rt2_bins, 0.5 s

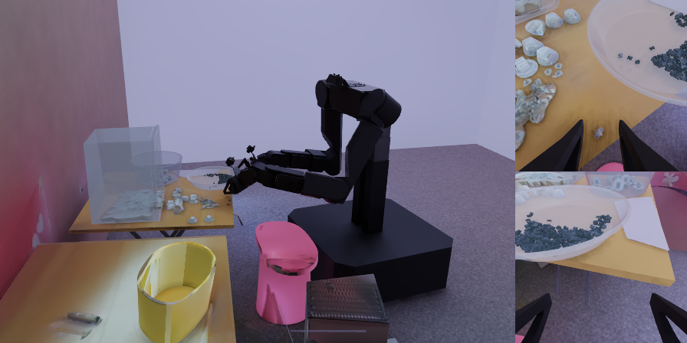R 439 -231 1, 93 -2 -37, -2 -100 0, 99. L 567 7 29, 51 -58 -63, -76 -65 -1, 36. Camera 1066 1754 772, -32 -88 -34, -94 34 0

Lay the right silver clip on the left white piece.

0 128 128 128 128 128 128 2 128 126 116 128 130 124 183
